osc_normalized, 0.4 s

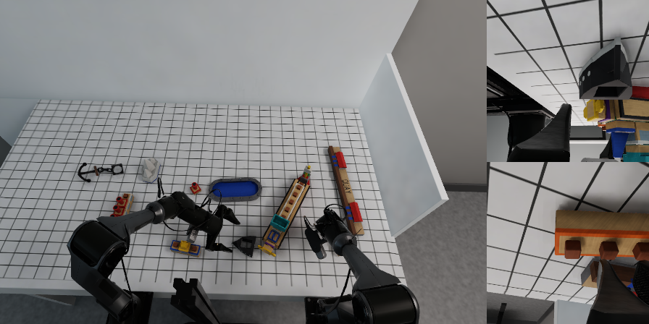R 224 -350 71, 16 -39 -91, 94 34 2, 23. L 205 -3 77, -13 -69 -72, 98 -22 3, 86. Camera -101 -35 988, 54 0 -84, 3 -100 2

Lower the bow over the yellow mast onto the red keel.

[0.000, 0.000, 0.000, 0.000, 0.000, 0.000, 0.52, 0.002, -0.009, -0.012, 0.003, 0.012, 0.017, -0.73]
